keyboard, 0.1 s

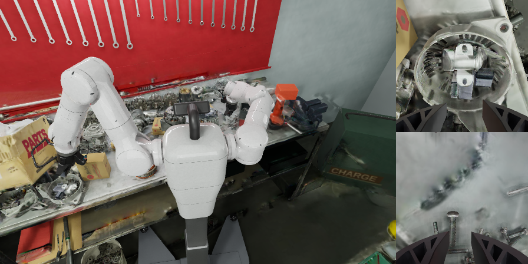R 225 901 1248, 3 94 35, 60 -30 74, 19. L -588 787 651, -37 93 4, -3 3 -100, 39. Camera 958, 0 65 76, 100 0 0

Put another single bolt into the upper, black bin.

R> f2 w2 i1
